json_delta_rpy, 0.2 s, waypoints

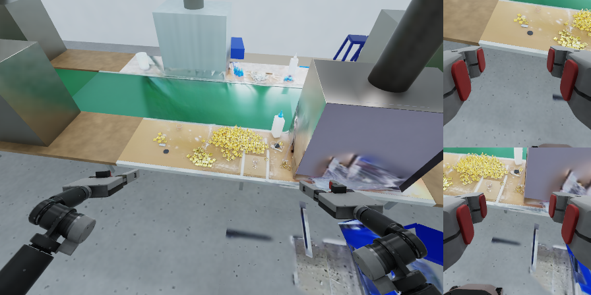R 543 -394 282, 76 3 -65, 1 -100 -3, 106. L 607 421 270, 74 2 -68, 2 -100 0, 105. Base. Camera 80 -2 1023, 67 0 -74, 0 -100 0

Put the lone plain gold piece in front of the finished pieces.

{"right": {"position": {"x": -0.1, "y": 0.6, "z": -0.4}, "rotation": {"roll": 0.1, "pitch": 0.1, "yaw": 0.0}}, "left": {"position": {"x": -0.4, "y": 0.2, "z": 0.1}}, "base": {"forward": 9.0, "left": 4.7, "turn_left": 0.7}}
